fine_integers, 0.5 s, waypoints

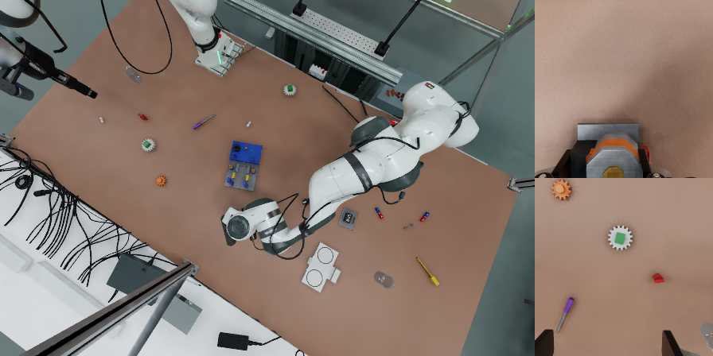R 552 -520 399, -12 1 -99, 4 -100 -1, 89. L 662 145 27, 0 -1 -100, -67 -74 0, 56. Camera 594 201 971, -16 -10 -98, -51 86 -1
55231,-52030,39877,-31253,-639,1825,8900,66208,14533,2667,29277,-11237,35,5599

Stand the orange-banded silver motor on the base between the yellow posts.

55233,-52029,39881,-31253,-638,1823,8900,62576,11485,17207,28251,-13734,84,1570
